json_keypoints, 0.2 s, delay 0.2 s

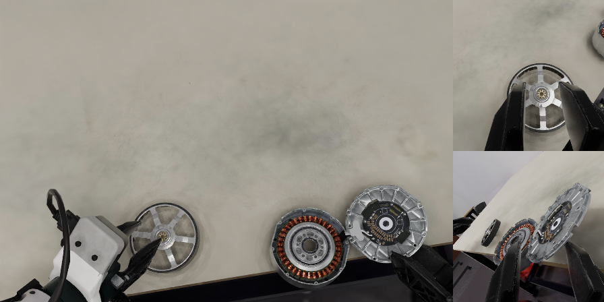R 218 -193 52, 81 59 -3, 45 -64 -63, 40. L 263 102 81, 63 -63 -45, -71 -71 -1, 27. Camera 70 30 692, 43 -5 -90, -11 -99 0
{"right": {"points": [121.6, -264.5, 55.6, 204.8, -174.3, 71.0, 231.6, -212.6, 33.4]}, "left": {"points": [186.6, 177.6, 134.7, 246.1, 85.6, 80.3, 279.5, 119.0, 80.9]}}

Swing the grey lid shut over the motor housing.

{"right": {"points": [123.1, -251.5, 71.2, 198.8, -154.1, 78.6, 233.7, -197.8, 58.3]}, "left": {"points": [186.6, 179.6, 133.2, 244.7, 87.4, 77.7, 278.9, 121.3, 78.0]}}
